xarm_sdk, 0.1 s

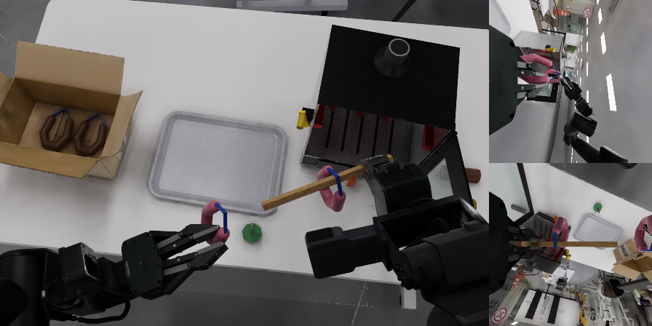R 411 -116 293, 69 21 -69, 60 36 71, 10. L 286 88 244, 49 -86 16, -87 -48 9, 17. Camera 153 21 894, 37 6 -93, 17 -99 0
right.set_servo_cartesian([411.4, -115.5, 292.7, 134.4, 7.0, 113.9])
right.set_gripper_position(79)
left.set_servo_cartesian([286.2, 87.9, 244.2, 30.9, -79.3, 88.2])
left.set_gripper_position(139)

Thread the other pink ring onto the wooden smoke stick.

right.set_servo_cartesian([411.7, -115.4, 292.7, 134.4, 7.1, 113.9])
right.set_gripper_position(0)
left.set_servo_cartesian([276.6, 78.4, 253.7, 28.5, -73.2, 93.1])
left.set_gripper_position(87)
